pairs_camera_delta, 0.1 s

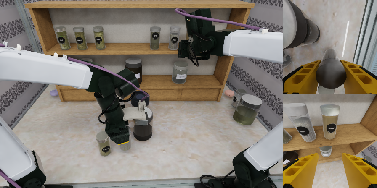R 204 -174 659, 15 -19 97, 99 7 -14, 56. L -60 140 560, 24 78 58, 13 56 -82, 42. Camera 530, 0 -82 -57

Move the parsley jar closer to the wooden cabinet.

R: position x=+0 y=+0 z=+0 grip=-1 | L: position x=-2 y=-1 z=-2 rotation rx=-0.2 ry=-0.3 rz=+0.3 grip=-42
